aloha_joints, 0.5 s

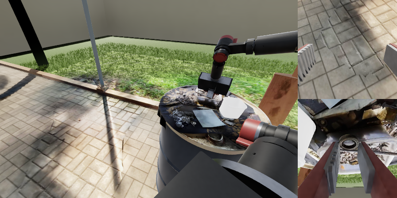R joints 74 44 -83 -97 100 73 -88, 344 -696 95, 15 -48 -87, 96 29 0, 18. L joints -89 -97 87 -56 36 7 -27, 548 406 -423, 74 3 -67, 1 -100 -3, 70. Torso joints 506. Base. Head -40 33. Camera 91 -31 483, 64 -53 -56, -63 -77 1
[-1.545, -1.697, 1.524, -0.972, 0.626, 0.124, -0.475, 1.00, 1.292, 0.763, -1.446, -1.694, 1.749, 1.280, -1.535, 0.26, 0.506, 0.000, 0.000, 0.000, -0.699, 0.577]

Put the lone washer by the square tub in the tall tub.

[-1.545, -1.697, 1.524, -0.972, 0.626, 0.124, -0.475, 1.00, 1.331, 0.761, -1.472, -1.638, 1.800, 1.323, -1.496, 0.00, 0.506, 0.000, 0.000, 0.000, -0.696, 0.575]
